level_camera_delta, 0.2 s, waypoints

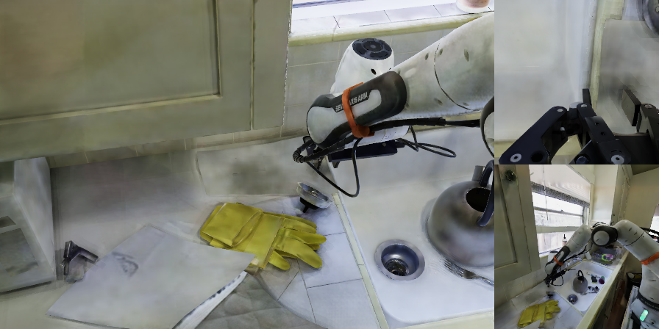R 169 921 847, -12 98 13, -97 -9 -22, 37. Camera 937, 0 74 67, 100 0 0

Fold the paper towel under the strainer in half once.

R503500503500501493501
